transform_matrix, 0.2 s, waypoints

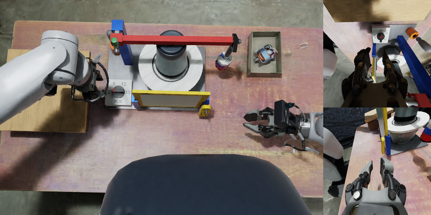R 315 -234 138, 10 96 -26, 96 -16 -23, 21. L 399 214 202, 0 -13 -99, 100 -1 0, 31. Camera 188 23 1067, 17 0 -98, 3 -100 0
right matrix: 0.265 0.960 0.095 0.315 0.231 -0.159 0.960 -0.234 0.936 -0.232 -0.263 0.138; gripper: 0.021
left matrix: 0.005 1.000 -0.003 0.399 0.991 -0.005 -0.135 0.214 -0.135 -0.002 -0.991 0.202; gripper: 0.031

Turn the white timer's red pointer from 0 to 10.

right matrix: 0.261 0.958 0.116 0.314 0.223 -0.176 0.959 -0.262 0.939 -0.224 -0.259 0.169; gripper: 0.022
left matrix: 0.005 1.000 -0.003 0.399 0.991 -0.005 -0.135 0.214 -0.135 -0.003 -0.991 0.202; gripper: 0.030
